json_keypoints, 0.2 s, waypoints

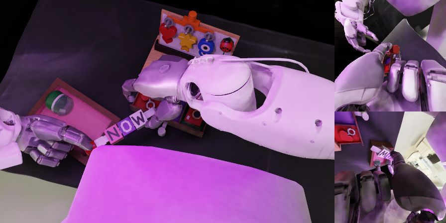R 334 108 208, -24 24 -94, -70 -71 0, 54, tips -55 -63 201, -51 -128 200, -26 -77 97, -6 -78 92, 12 -86 82. L 238 206 171, -20 -98 0, 1 0 -100, 18, tips -45 83 193, -43 113 194, -27 81 95, -5 83 90, 13 89 80. Camera 174 24 794, 27 6 -96, 21 -98 0
{"right": {"points": [363.3, 79.7, 321.1, 359.9, 134.3, 208.1, 307.9, 81.8, 208.4], "thumb": [-54.9, -63.5, 201.1], "index": [-51.3, -128.5, 200.3], "middle": [-26.2, -77.0, 96.6], "ring": [-6.3, -78.5, 91.7], "little": [12.2, -85.6, 82.5]}, "left": {"points": [261.9, 323.2, 170.8, 237.8, 205.6, 151.3, 237.3, 205.6, 189.7], "thumb": [-44.6, 82.6, 193.1], "index": [-43.3, 112.7, 193.9], "middle": [-27.0, 80.9, 94.5], "ring": [-5.3, 82.9, 90.2], "little": [12.6, 89.0, 79.6]}}

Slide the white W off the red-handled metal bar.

{"right": {"points": [361.0, 80.7, 314.1, 356.7, 133.9, 201.1, 307.1, 84.6, 201.4], "thumb": [-54.1, -65.2, 200.9], "index": [-51.1, -128.2, 200.2]}, "left": {"points": [261.6, 323.2, 170.8, 237.4, 205.7, 160.6, 237.2, 205.7, 180.6], "thumb": [-44.5, 82.7, 193.0], "index": [-43.2, 112.6, 193.8], "middle": [-27.1, 80.9, 94.4]}}
